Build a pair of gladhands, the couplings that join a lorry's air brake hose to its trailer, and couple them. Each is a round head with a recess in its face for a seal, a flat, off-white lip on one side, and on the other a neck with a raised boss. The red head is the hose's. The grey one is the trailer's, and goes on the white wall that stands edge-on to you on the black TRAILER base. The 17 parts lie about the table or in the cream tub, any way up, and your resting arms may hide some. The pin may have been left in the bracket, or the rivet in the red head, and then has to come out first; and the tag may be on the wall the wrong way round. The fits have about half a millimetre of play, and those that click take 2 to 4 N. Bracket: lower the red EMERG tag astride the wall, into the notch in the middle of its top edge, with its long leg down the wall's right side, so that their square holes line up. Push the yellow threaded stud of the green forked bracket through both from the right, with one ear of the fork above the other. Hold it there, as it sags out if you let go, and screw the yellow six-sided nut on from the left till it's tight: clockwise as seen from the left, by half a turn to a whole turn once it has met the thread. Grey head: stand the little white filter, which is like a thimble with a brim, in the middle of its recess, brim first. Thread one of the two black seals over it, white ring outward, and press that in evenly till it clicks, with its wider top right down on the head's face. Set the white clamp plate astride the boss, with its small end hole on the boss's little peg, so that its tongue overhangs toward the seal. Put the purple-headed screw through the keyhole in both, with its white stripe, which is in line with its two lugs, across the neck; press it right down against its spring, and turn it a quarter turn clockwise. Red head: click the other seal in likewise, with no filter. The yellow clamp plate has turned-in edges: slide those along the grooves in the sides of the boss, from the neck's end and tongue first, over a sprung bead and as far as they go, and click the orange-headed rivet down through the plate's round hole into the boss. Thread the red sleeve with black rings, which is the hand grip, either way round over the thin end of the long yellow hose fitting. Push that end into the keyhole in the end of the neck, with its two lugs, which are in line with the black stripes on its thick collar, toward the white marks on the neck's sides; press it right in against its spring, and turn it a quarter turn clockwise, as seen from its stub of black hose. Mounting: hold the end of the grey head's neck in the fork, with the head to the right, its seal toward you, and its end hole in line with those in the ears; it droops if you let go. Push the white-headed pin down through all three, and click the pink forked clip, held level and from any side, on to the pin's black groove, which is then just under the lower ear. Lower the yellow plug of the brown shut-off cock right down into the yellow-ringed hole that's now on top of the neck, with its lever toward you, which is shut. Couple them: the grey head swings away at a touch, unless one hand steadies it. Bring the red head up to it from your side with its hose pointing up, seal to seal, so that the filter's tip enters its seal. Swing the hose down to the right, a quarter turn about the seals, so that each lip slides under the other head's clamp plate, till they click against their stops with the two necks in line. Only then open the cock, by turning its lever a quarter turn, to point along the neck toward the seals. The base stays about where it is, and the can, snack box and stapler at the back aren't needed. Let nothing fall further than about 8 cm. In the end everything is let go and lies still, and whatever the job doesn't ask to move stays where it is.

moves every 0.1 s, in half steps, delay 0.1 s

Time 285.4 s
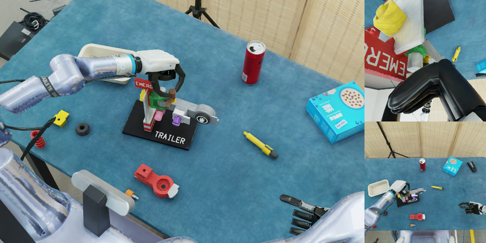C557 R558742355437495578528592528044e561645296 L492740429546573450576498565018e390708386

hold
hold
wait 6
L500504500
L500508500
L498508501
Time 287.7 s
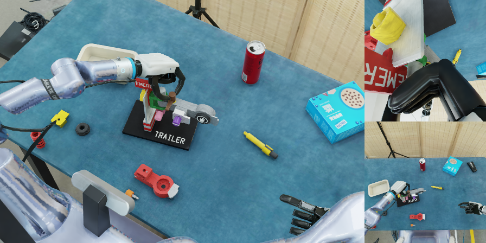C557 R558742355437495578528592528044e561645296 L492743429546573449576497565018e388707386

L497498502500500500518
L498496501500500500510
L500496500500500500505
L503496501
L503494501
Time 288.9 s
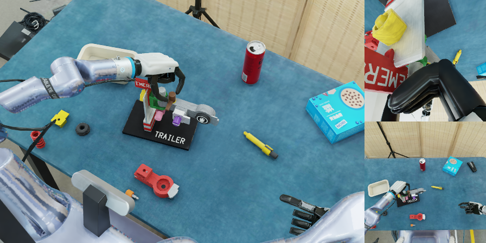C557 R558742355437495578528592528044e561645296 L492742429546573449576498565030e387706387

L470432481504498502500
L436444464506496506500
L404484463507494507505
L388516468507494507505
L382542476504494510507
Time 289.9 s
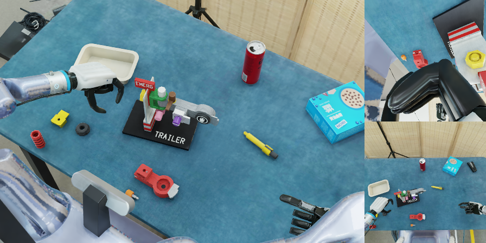C557 R558742355437495578528592528044e561645296 L449742420542582460570498571038e357697361

L399568520504492507508
L402574528504492507507
L419584536504492507506
L431592545505494509500
L468580529503498505500e520514548
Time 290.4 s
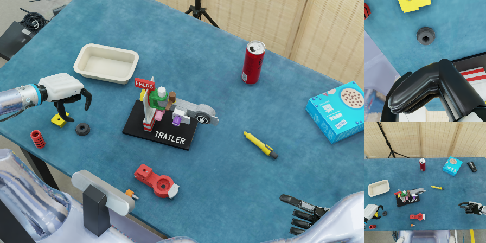C557 R558742355437495578528592528044e561645296 L426762427540585466565500576043e349680364

L492566514
L507536503
L502512499
hold
hold
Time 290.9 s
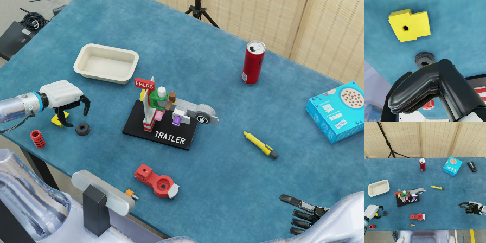C557 R558742355437495578528592528044e561645296 L423772430539586467565500576043e353684370

hold
L502516496
L506530494
L506534491
L507530493
L507526496
L504522495
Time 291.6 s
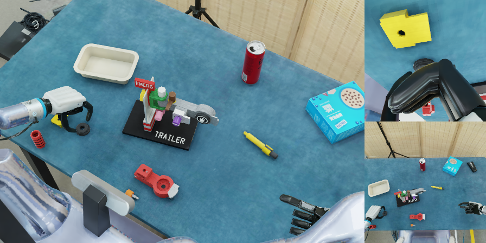C557 R558742355437495578528592528044e561645296 L425778429539586467565500576043e355688371

L502512496500502500494
L501506497500502500494
L500504500501500502491
L500504500501500502493
L502502499499500498463
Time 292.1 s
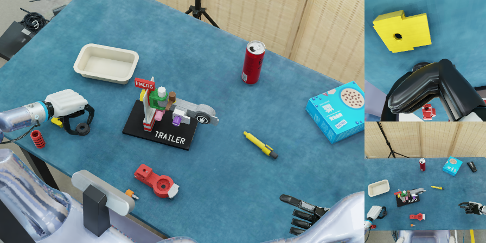C557 R558742355437495578528592528044e561645296 L425781429538587468566500575039e356690371

L499500498499500498466
L497502499501500502471
L497502499501500502471
L499502498497500499471
L499500498
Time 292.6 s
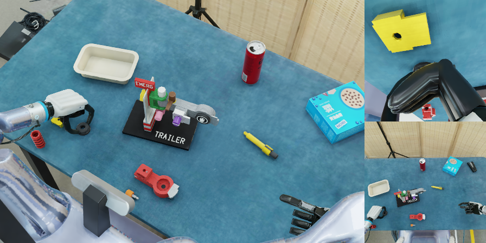C557 R558742355437495578528592528045e561645296 L425781429539586467565499576035e356690371

hold
hold
hold
R499484506498508508500 L500470500
R498466513498514515500 L500440500
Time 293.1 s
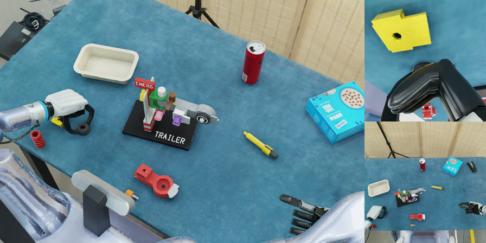C557 R558742355438495579527592528045e561645296 L425780428538586467566500575035e355690369

R500466523497526525500 L509414499519502505490
R500474531494538536500 L512408493537506510490
R497484530493540542500 L523414484546508509490
R496488531493538542500 L523424484553510514490
R499494529491538543500 L529434478553510514490
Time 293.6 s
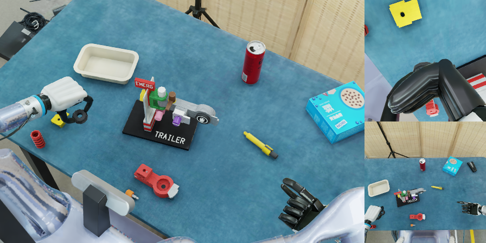C557 R558735362468485594505598517045e561645298 L428760426527596491572486568035e352691350

R498498527490536544500 L530436477555510513490
R498502523488536542500 L533440473555510513490
R499506522487536543500 L534444472556512515490
R496510521488534545500 L537448472556512515490
R495512519488534545500 L538454470556512515490
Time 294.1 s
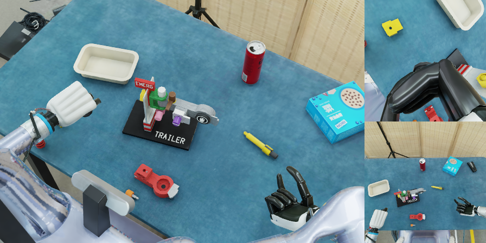C557 R558735369508491599470595511045e561650300 L435745420513591539582468548035e357697331

R495516515483534545500 L538460467554512516490
R494518513483532545500 L538462467554514516490
R490520511483530545500 L540464466556514515490
R489520509482530547500 L540466466556514515490
R488522507482530547500 L542470465554514516490
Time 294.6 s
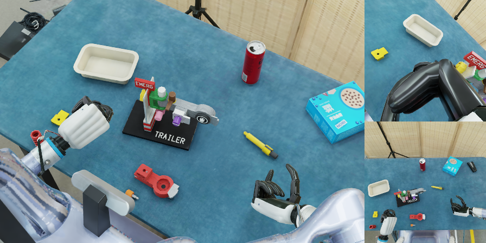C557 R557740372537517591436576512045e562657303 L444735412506561579592465520035e363702327

R485524507482530547500 L541474463554514516490
R480526503480528548505 L542478462556514515490
R478524502480526548505 L543480464557514516490
R475524501481524549500 L543482467555514518490e517528546
R473526502481524549500 L540486466554514516490e512524554
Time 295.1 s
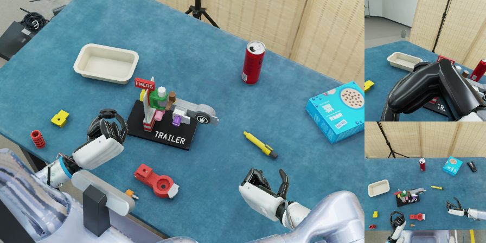C557 R552746374543552573413544520045e561663304 L454729403510515598598479493035e370710331

R467524499479522550505 L542492465554514516490
R464520499479522550505 L542492465554514516490
R462516500478520549505 L542496465554514516490
R458516500479520550505 L542498465555514518490e512510561
R453512501480518552505 L540502466555514518490e508506566
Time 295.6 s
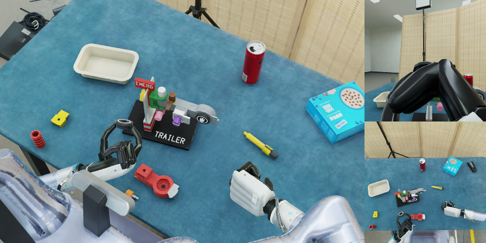C557 R543752373525582552406507534046e560670305 L465727393522467592597504478035e374715343

R452510499479516553505 L538508467554516519490
R453504501480514552505 L539514469554514519490
R453502501480514552505 L538514470554514519490
R452498499480514552505 L538518470555514520490
R451496500480512552505 L536520471556512519490
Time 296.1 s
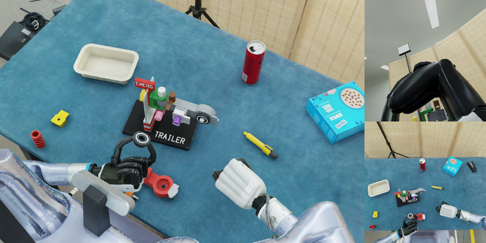C557 R530754373486594532418471549047e559677306 L475730384541432561591533475035e377716357

R451490500480510555505 L534524472555512518490e500486554
R452486502481510554500 L533528473555514518490e500482557
R454480502481508554500 L531534474555514520490
R453478501481506554500 L531536474556514519490
R456472501484506554500 L524538483538510512490
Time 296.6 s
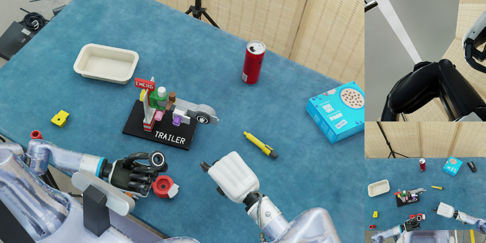C557 R517751372442580516444447564048e557684306 L484738377558420515581558490035e377713367

R456470501482506555500 L519538486520504506490
R462466503484504554500 L511524491507502503490
R463462501485502556500 L503506498
R465462500485502556500
R463460501485500556500 Le499494514
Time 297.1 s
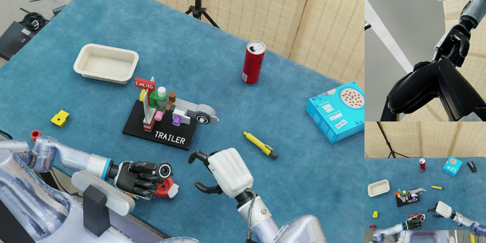C557 R506742372410542508477438575048e554690306 L487744374563422502578562496035e380714369

R455482504492500533500 Le498492515
R445504506499502510500
R464506503
R489500502
hold
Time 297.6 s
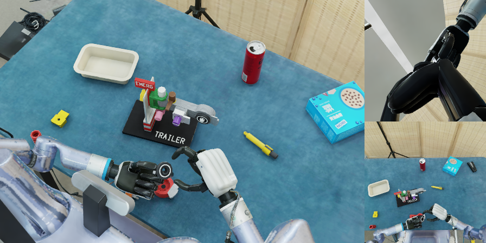C557 R496739373403524506490438578048e550695306 L487744374562422502578562495035e380713371

hold
hold
hold
hold
R488502500502498499500
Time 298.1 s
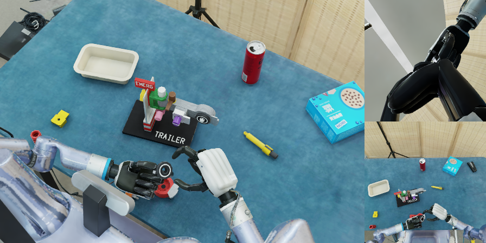C557 R496739373403523506490438578048e550695306 L487743374562422502578562495035e380713371

R477506500502496496500
R472508501
R474506500502496499500
R477504498
R481504500
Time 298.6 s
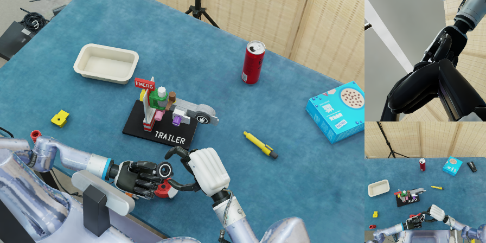C557 R492740373403525505487437577048e549697308 L487743374562422502578562495035e380713371

R488502500500500500494
R493500500500500500494
R496500498500500500491
R497500499500500500492
R499500498500500500460
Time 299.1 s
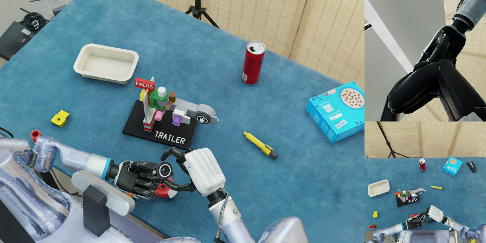C557 R490741373403526505487437577044e548697308 L487743374562422502578562495035e380713371

R499500498500500500462
R499500498500500500463
R499500498500500500463
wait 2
L500500500500500500514
L500502500500500500507
L500502500500500500520
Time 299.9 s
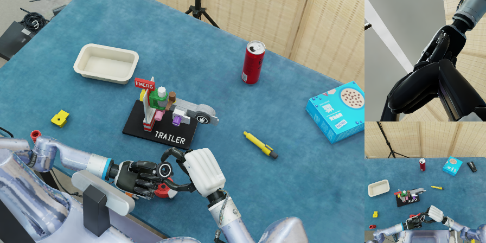C557 R489741373404526505487437577042e549697308 L487743374562422502578562495035e380713371

L498502501500500500516
L498500501500500500509
L500498500500500500505
L500498500500500500505
hold
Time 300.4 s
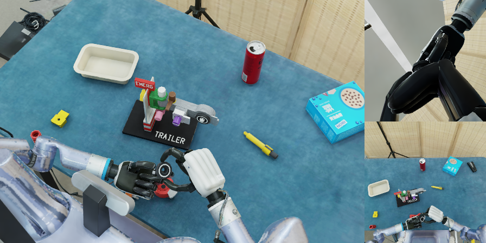C557 R489741373403526505487437577042e549697308 L487744374563422502578562495044e379713371

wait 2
L486514478
L474530457
R499482503494500494490 L465536458479494501500
R499464506488502488490 L462530472462486503500
R500484512477504479490 L463518490453482503500
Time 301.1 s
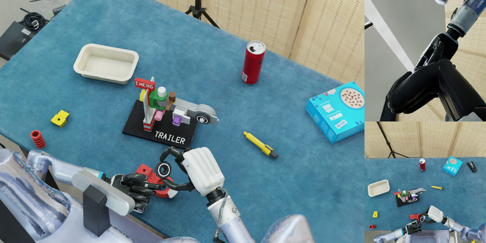C557 R489739373404529504486440579042e551693309 L481749368563423511578562492044e378714365

R499514517467506469490 L468510508445482503500
R495542519462506465490 L469504522444480501500e478490488
R495558522463506466490 L466502525445480503500e471484492
R492572521463506466490 L465500531444482504500
R492576521463506466490 L466496533445482503500
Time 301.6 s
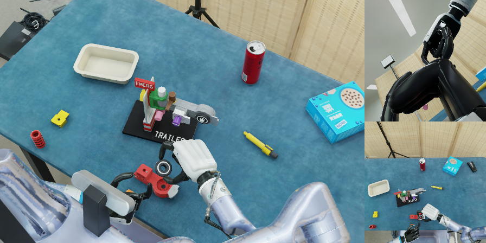C557 R488747378417556497477470593042e555675315 L472751372559442557579556475044e372712358

R490584518465506470490 L465496538448480504500
R487590517466506472490 L463494539448480504500
R489576509479504485490 L462494542445482503500
R491556505492502498490 L463492544445482503500
R496532498e488522507 L463492546447480505500
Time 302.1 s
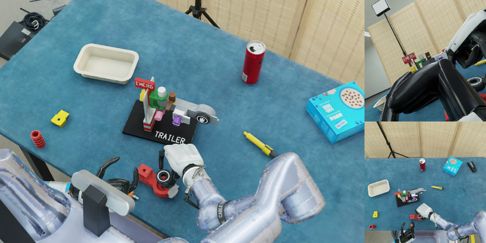C557 R487767382431571485478499598042e548674327 L463750382548482586583542463044e362704357

R495510496 L461492547447480505500
L462492549447482505500
L461490552447482505500
L463488551448482504500
L463488554448482504500
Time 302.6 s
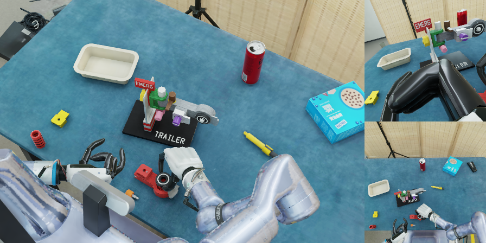C557 R487770382431571485478500598042e546676328 L453748395531531590589525461044e353690363

L462488556448482504500
L462486556448482504500
L464486555448482504500
L465486557448482504500
L466486559448482504500
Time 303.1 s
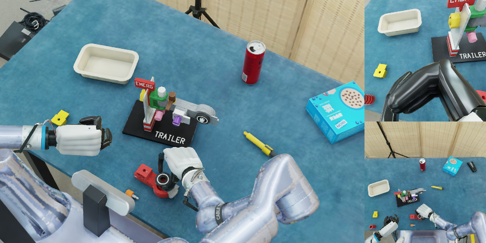C557 R487770382431571485478500598042e546676328 L443747408516574566595508468044e351671375

L465484557451484504500
L463486558451484504500
L463488558451482504500
L466488559452484506500
L465488557451484504500
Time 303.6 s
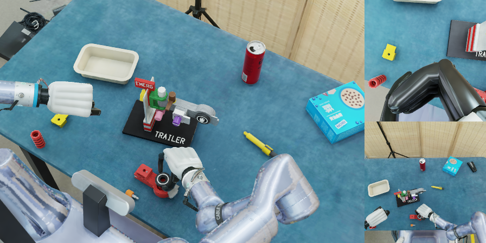C557 R487770382431571485478500598042e546676328 L434744422505598521599498484044e360653389

L467488558451484504500
L467490553451484504500
L472492550453486503500
L473496545451486504500
L478498537465492505500
